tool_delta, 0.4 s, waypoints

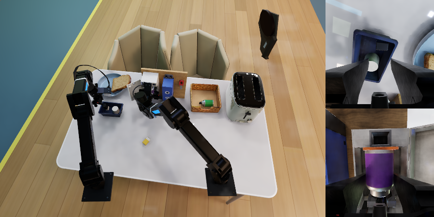R -99 954 754, 15 26 95, -99 -2 16, 47. L -415 997 691, 17 99 3, -15 0 99, 38. Camera 1101, -2 84 53, 100 3 0

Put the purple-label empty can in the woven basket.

R515496454499503497455 L500500500500500500501
